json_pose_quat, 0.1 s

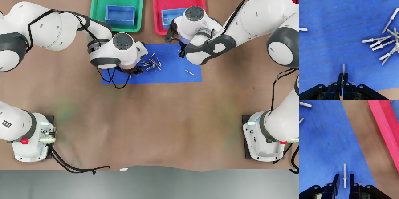R 376 -177 15, 0 0 -100, 94 -35 1, 24. L 261 83 22, 0 -1 -100, -14 -99 1, 5. Camera -158 -23 1257, 23 1 -97, 0 -100 -1
{"right": {"position": [0.376, -0.177, 0.015], "rotation": [0.003, 0.823, 0.568, 0.001], "gripper": 0.024}, "left": {"position": [0.261, 0.083, 0.022], "rotation": [0.003, 0.997, -0.073, 0.002], "gripper": 0.005}}

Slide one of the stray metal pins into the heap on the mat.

{"right": {"position": [0.377, -0.175, 0.009], "rotation": [0.001, 0.823, 0.568, 0.001]}, "left": {"position": [0.258, 0.071, 0.029], "rotation": [0.000, 0.979, -0.206, -0.001], "gripper": 0.000}}
